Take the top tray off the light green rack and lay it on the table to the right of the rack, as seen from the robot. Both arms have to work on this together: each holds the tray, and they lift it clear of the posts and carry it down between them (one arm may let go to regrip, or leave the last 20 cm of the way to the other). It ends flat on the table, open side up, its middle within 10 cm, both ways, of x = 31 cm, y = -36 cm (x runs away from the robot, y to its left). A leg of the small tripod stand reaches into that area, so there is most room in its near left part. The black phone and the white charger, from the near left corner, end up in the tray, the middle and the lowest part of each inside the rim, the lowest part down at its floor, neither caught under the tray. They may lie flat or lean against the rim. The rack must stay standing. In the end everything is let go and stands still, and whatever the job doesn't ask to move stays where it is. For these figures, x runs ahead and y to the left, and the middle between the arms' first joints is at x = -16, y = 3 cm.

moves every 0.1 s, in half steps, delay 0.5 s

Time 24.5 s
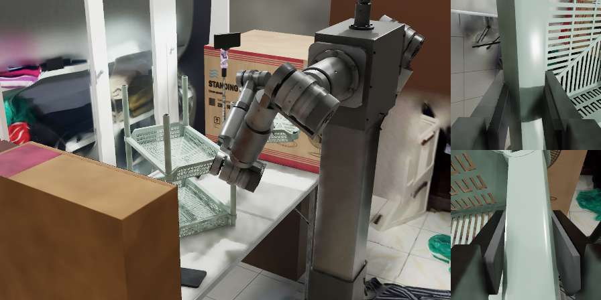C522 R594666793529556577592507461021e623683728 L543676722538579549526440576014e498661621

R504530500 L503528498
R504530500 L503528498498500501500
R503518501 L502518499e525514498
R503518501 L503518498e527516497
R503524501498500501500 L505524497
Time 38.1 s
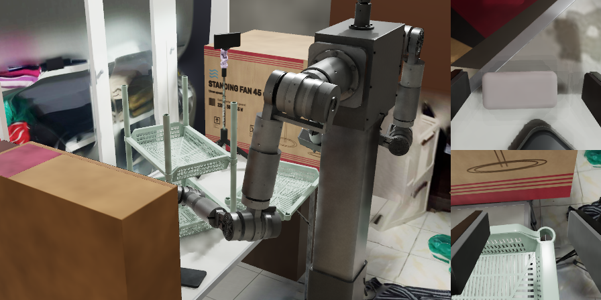C522 R600726798525566571585519452045e658686725 L432762624463592487466500594064e507680570

L502504499
L501504502
L500504500
L500504500
hold
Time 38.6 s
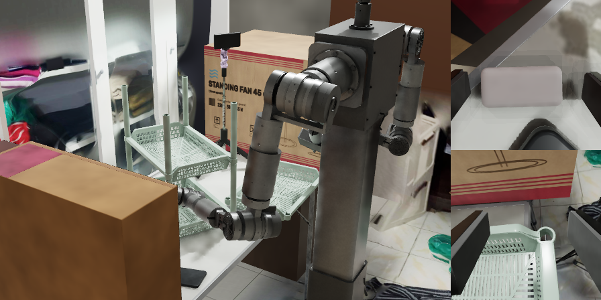C522 R600726798525566571585519452045e658686725 L432763624463592487465500594064e507680570

L500504500
L500504500
L502504499
hold
L500504500
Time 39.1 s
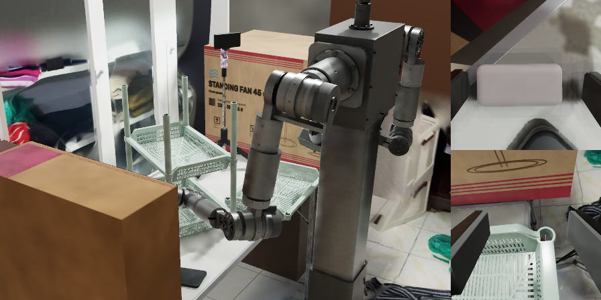C522 R600726798525566571585519452045e658686725 L433764624463592487465499594064e507680570

hold
L500504500
L500500500
hold
hold
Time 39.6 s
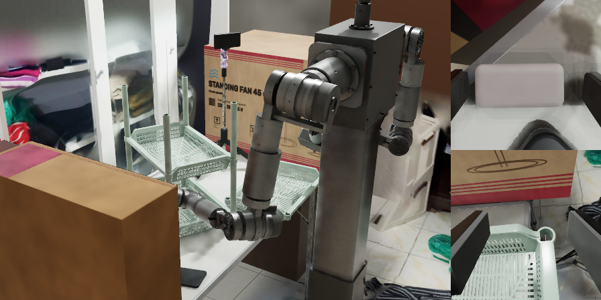C522 R600726798525566571585519452045e658686725 L433765624463592487465499594064e507681571

L502498499
L502496499
hold
L502498499500500500495
L502498499500500500495
L502498499500500500492
L500500500500500500492
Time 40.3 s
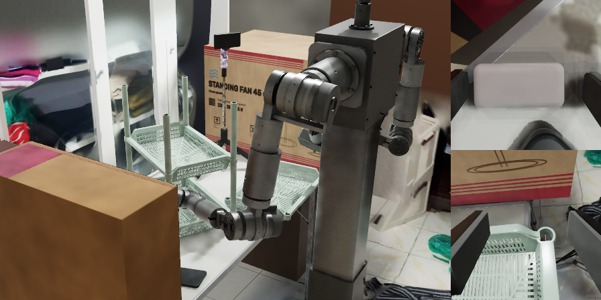C522 R600726798525566571585519452045e658686725 L433764625463592487465499594064e508681571

L500500500500500500492
L502500499500500500492
L500500500500500500492
L500502500500500500492
L500502500500500500492
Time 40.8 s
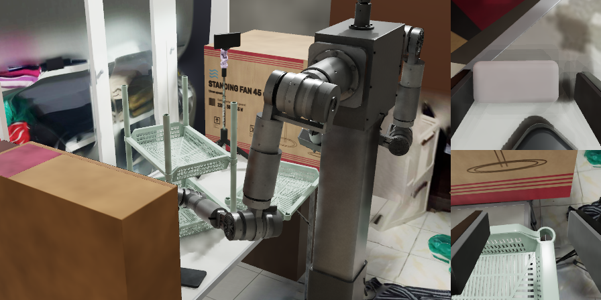C522 R600726798525566571585519452045e658686725 L433764625463592487465499594052e508681571

L502500499500500500492
L500500500500500500495
L500482500499500498506
L500464500
L531452518501516502500
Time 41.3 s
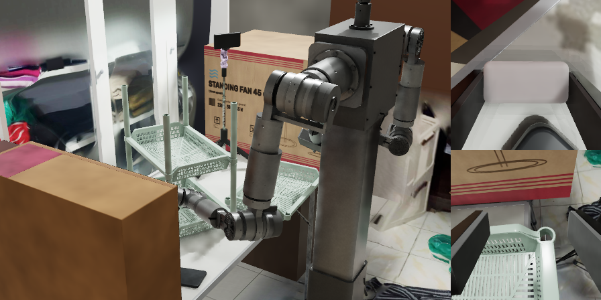C522 R600726798525566571585519452045e658686725 L433764625463592487465499594043e508681571

L561446532503532505500
L582448535502538503500
L581448533502538503500
L579448535505538504500
L581448533505536504500
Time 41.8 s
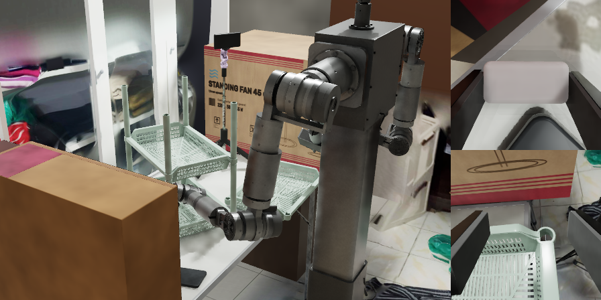C522 R600726798525566571585519452045e658686725 L434757626462592488469499595043e509681568

L583448532502536503500
L582448535502538503500
L580448536505538504500
L579446535505538504500
L548470519501522502500
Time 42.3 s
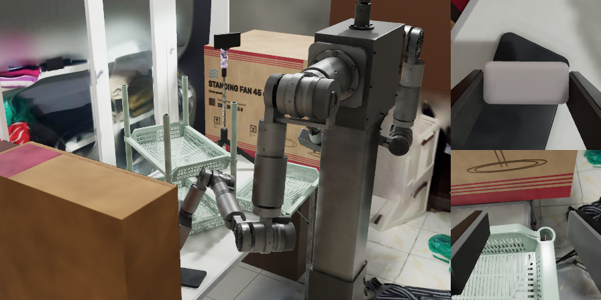C522 R600726798525566571585519452045e658686725 L455743636458590506503495600043e515682558

L515492505
hold
hold
hold
L504504507500502500500e504502502
